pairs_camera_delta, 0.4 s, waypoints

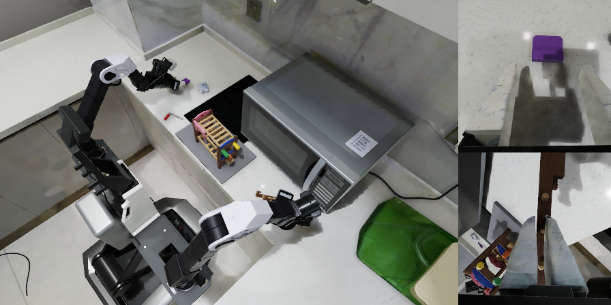R 169 176 931, 5 -6 100, -36 93 8, 11. L -253 -361 1342, 49 -27 83, 80 50 -32, 54. Camera 989, 0 -53 -85

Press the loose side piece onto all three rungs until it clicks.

R: position x=+10 y=+4 z=-1 rotation rx=+5.6 ry=-11.5 rz=+30.7 grip=-11 | L: position x=+0 y=+0 z=+0 grip=+1
